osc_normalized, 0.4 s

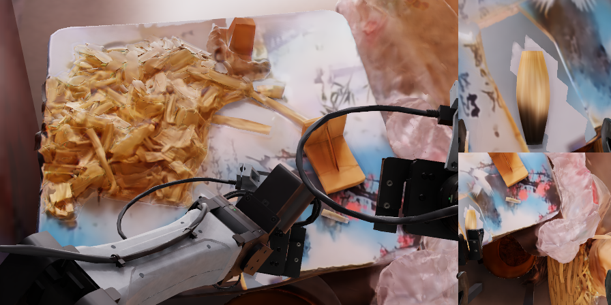R 275 -199 309, 47 2 -88, 0 -100 -2, 98. L 321 -10 54, 44 -2 -90, -2 -100 1, 98. Camera -32 -36 818, 55 9 -83, 16 -99 0

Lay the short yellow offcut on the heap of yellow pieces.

[0.000, 0.000, 0.000, 0.000, 0.000, 0.000, -1.00, 0.003, 0.003, -0.003, 0.000, 0.000, 0.000, -1.00]
